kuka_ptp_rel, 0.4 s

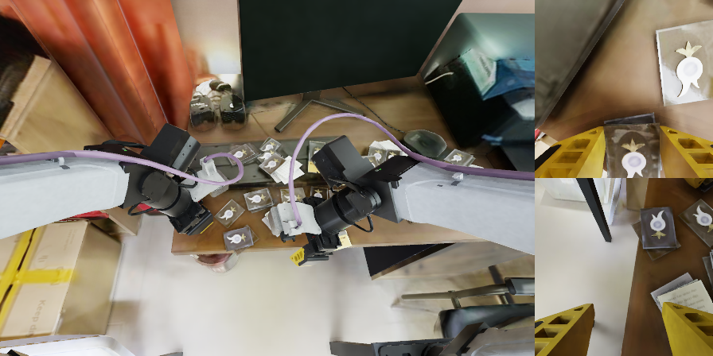R joints 31 96 51 -32 -35 -66, 220 -71 48, -13 59 -79, 98 19 -2, 58. L joints -29 103 59 -33 6 22, 300 125 14, 15 -21 -97, -78 -62 1, 43. Camera 68 3 545, 51 -6 -86, -5 -100 4

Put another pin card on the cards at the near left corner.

R: GRIP(57.1)
L: PTP_REL {A1 -0.02, A2 -0.48, A3 0.55, A4 -0.94, A5 0.01, A6 -0.03}
L: GRIP(62.8)
